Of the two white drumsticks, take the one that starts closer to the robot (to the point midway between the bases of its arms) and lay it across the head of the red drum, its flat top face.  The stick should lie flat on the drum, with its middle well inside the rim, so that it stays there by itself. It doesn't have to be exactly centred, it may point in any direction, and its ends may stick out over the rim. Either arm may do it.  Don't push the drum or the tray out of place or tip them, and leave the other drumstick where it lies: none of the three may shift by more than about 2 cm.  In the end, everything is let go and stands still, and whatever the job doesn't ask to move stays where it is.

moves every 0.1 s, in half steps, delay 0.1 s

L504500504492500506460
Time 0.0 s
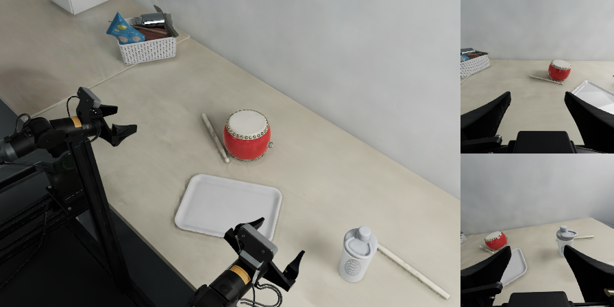C545 R526711402560518578576519437100 L432722502576531557562494422100

L506500506487498513460
L513494511477496519461
L519488515473496523480
L527488523467492524493
L531490529465490524500
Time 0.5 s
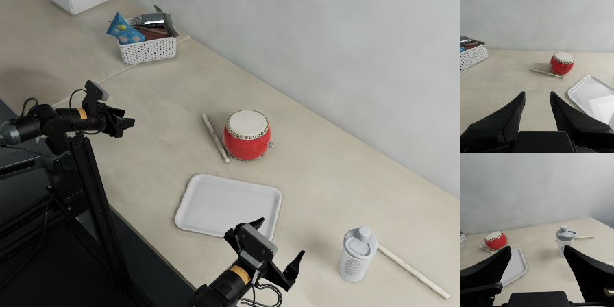C545 R526711402560518578576519437100 L433723503569548554564493424047

L538492534463484520500
L544494538463482520500
L550498544463478518500
L552500548467476520500
L556506549469472517500
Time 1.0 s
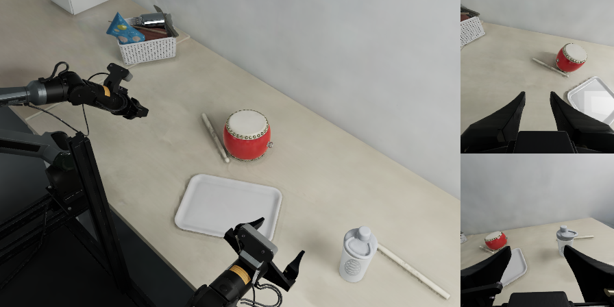C545 R526711402560518578576519437100 L441722511554571545575485435047

L559510553471470517500
L561516555473468517500
L561520557477466515500
L542516538484476511500
L542518536488474511500
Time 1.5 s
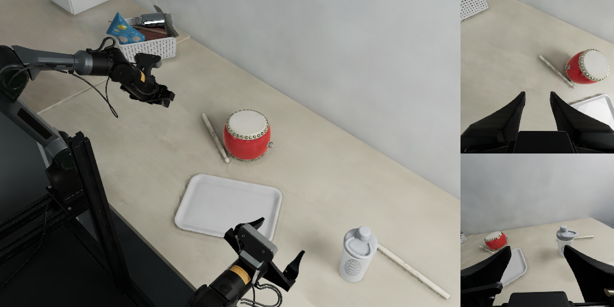C545 R526711402560518578576519437100 L453726523534586539589484457047

L546524542489470513500
L538520534490476508500
L540524538492472508500
L544532542494470510500
L538526534496474508500
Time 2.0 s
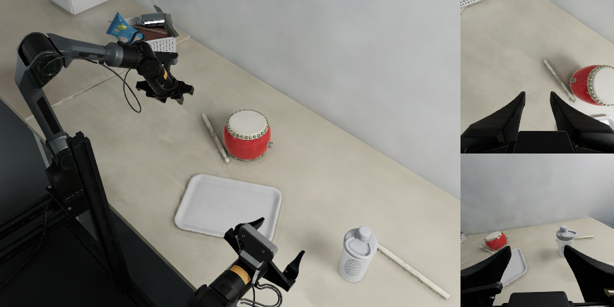C545 R526711402560518578576519437100 L461731531521591537596488475047

L538532536498472510500
L542538540498466510500
L534530532498472508500
L534536532502470508500
L536544536504466510500
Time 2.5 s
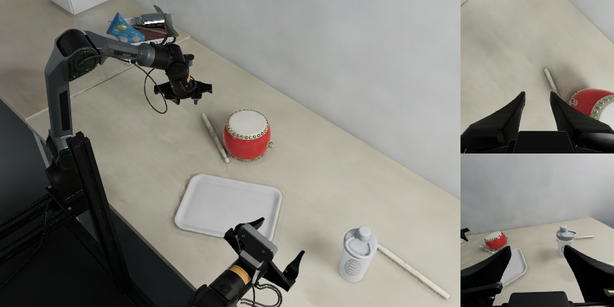C545 R526711402560518578576519437100 L469738539507592539600494496047

L529536529504472508500
L525540525506472508500
L525540525506472508500
L525540525508472508500
L517526515506482506500
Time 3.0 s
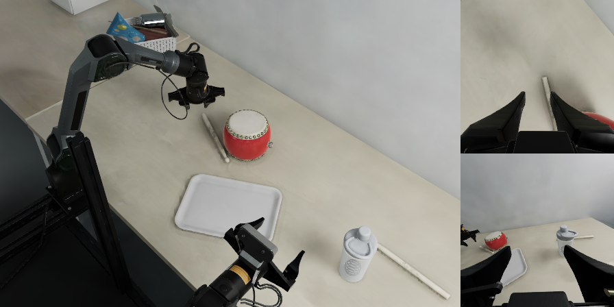C545 R526711402560518578576519437100 L475748545494591541599499516047

L511520512506486504500
L510520510506486504500
L510520510506486504500
L508518508506488506500
L506516506504490504500
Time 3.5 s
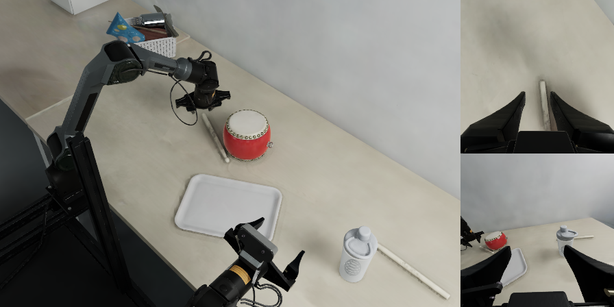C545 R526711402560518578576519437100 L478754548487589543596500527047

L506512506504492504500
L506512506504492504500
L506512506506492504500
L506508504504494504500
L504504500504496504500
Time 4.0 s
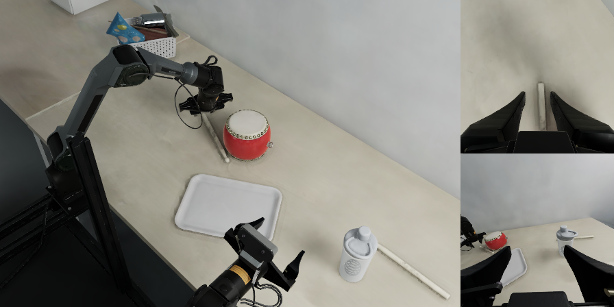C545 R526711402560518578576519437100 L479757549484588544595501533047

hold
hold
hold
hold
hold
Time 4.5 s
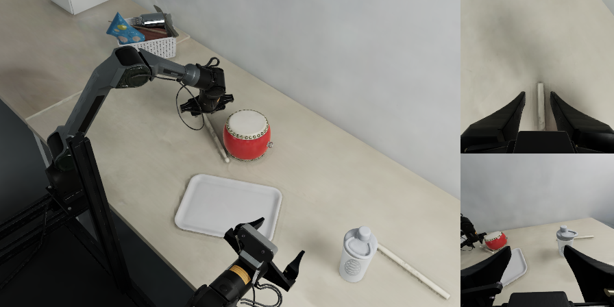C545 R526711402560518578576519437100 L479758549482587545594502534047

hold
hold
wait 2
L502506502
L504510504
L504514504
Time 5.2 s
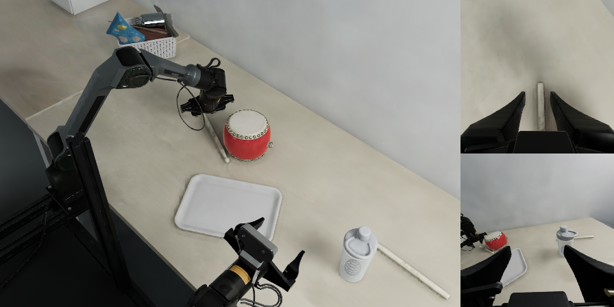C545 R526711402560518578576519437100 L479758549481587546594502534047

L504516504500502500500
L506516504
L506516504
L508516504
L508516504
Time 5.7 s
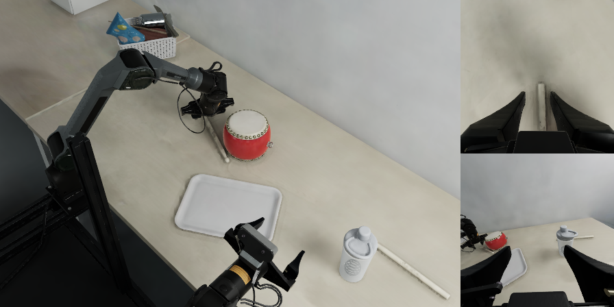C545 R526711402560518578576519437100 L479761550480587545594504534047

L508516502
L508518502
L506520502
L506518500
L506520500
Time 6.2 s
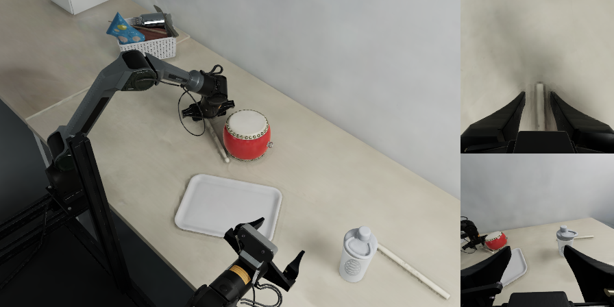C545 R526711402560518578576519437100 L479764550480587546594504534047

L504522500
L504520498
L502520498
L502522498
L502524498
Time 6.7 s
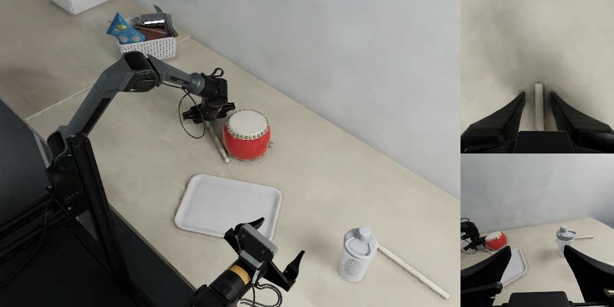C545 R526711402560518578576519437100 L480766551481586546594503534047

L500528496
L500500500500500500500
L500500500
hold
L502504500
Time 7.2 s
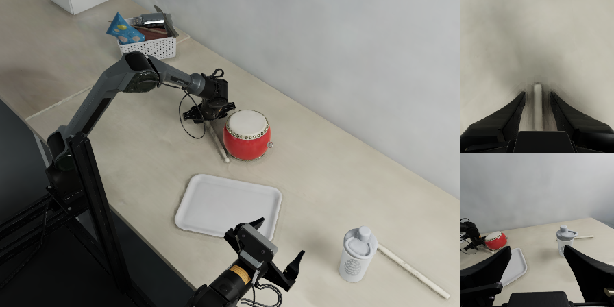C545 R526711402560518578576519437100 L480766551481586547594502534047

hold
L500504498
L500504498500500500460
L500504498500500498460
L500504498500500500469
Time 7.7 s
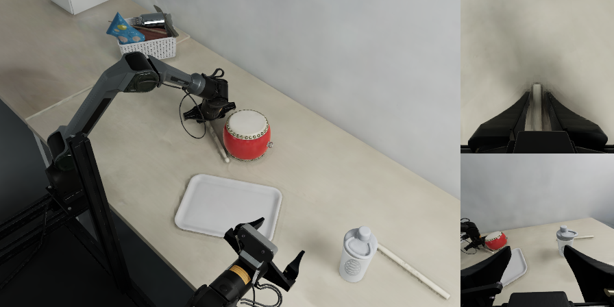C545 R526711402560518578576519437100 L480766551481586548594502534022

L498504498498500500488
L498502498498500500488
L500502498500502500488
L494488500
L490474500
L488448501500514500490
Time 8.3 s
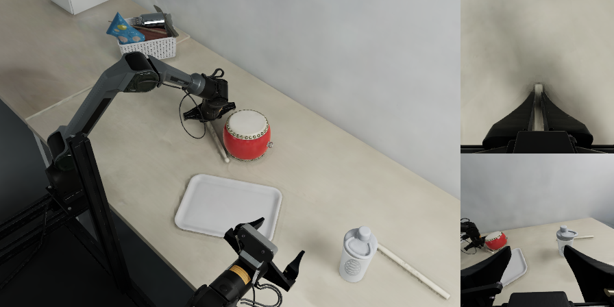C545 R526711402560518578576519437100 L480766551481586547594502534013

L490422504500524498490
L504402504500534496490
L514394503502540496490
L528396497502544496490
L540400490500546496490
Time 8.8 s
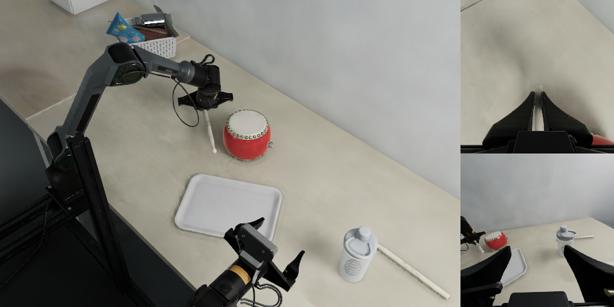C545 R526711402560518578576519437100 L480752550490586549599503515013

L555408485500548496490
L567414481500548496490
L579422476502546494490
L583430474502544494490
L561446479502532496490
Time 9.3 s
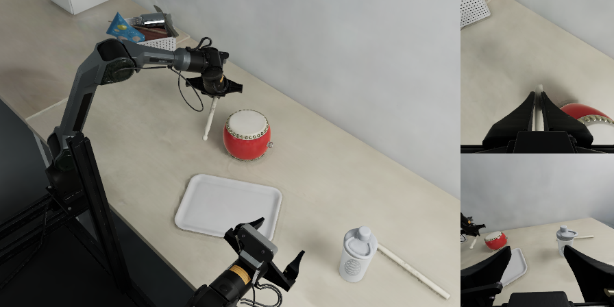C545 R526711402560518578576519437100 L491738547507587549598502482013

L561456479502532498490
L567466477500534498490
L557474481500528498490
L563478477500530498490
L571480475500534498490
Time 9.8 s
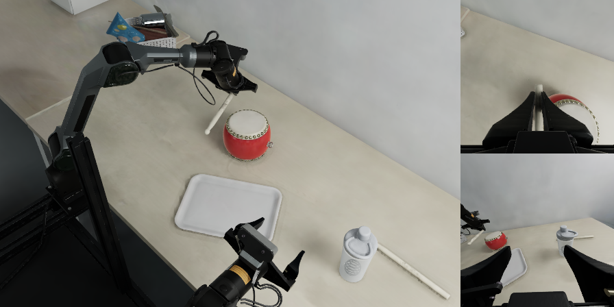C545 R526711402560518578576519437100 L504732543518587546592502460013

L559482479500528498490
L561486477500530500490
L559488479500528500490
L557490479500528498490
L539490484500520498490
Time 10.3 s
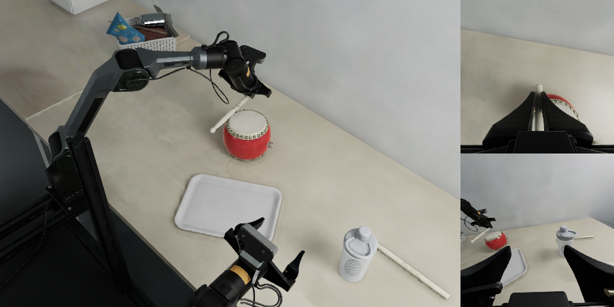C545 R526711402560518578576519437100 L517732539527587540582502443013

L533490486500516498490
L531490489500514498490
L531490489500514496490
L527492487500514498490
L524490489500512496490
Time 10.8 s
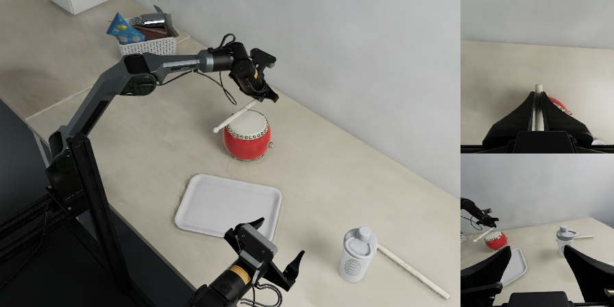C545 R526711402560518578576519437100 L523734536531588537575502434013

L524488489500510496490
L524488491500510496490
L524486491502510496490
L520486491502508496490
L512486493500506498490
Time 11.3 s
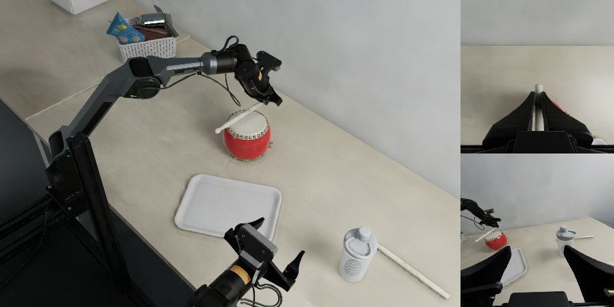C545 R526711402560518578576519437100 L527735535533588535570502429013

L508484496
L506484498
L506484498
L506482500
L504486500
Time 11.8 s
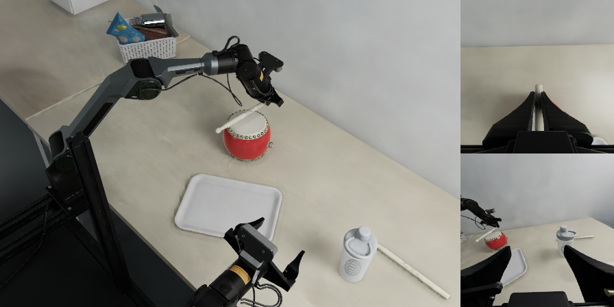C545 R526711402560518578576519437100 L528735534534588534569501427013

L502492500
L500496500
L500496500
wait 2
L500504502
L500510502
L500512502
L502518502
L502520502
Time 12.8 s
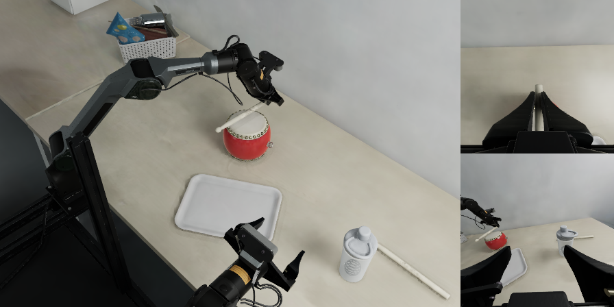C545 R526711402560518578576519437100 L528734534534588533569501427013

L504520502
L504522502
L504522502
L502524502
L502526502
